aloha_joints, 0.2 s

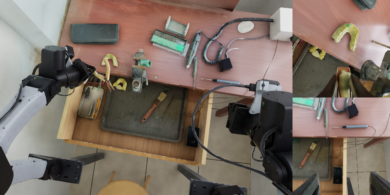R joints 15 71 89 -75 6 13, 273 -255 298, 54 4 -84, 2 -100 -4, 55. L joints -4 90 53 -18 20 -50, 377 224 89, 50 -38 -78, 46 -65 61, 17. Camera 146 -20 871, 20 3 -98, 15 -99 0
[-0.077, 1.577, 0.919, -0.315, 0.344, -0.870, 0.17, 0.258, 1.237, 1.548, -1.314, 0.102, 0.221, 0.56]

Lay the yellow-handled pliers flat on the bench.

[-0.040, 1.597, 1.018, -0.422, 0.249, -1.017, 0.00, 0.258, 1.237, 1.548, -1.314, 0.102, 0.221, 0.57]
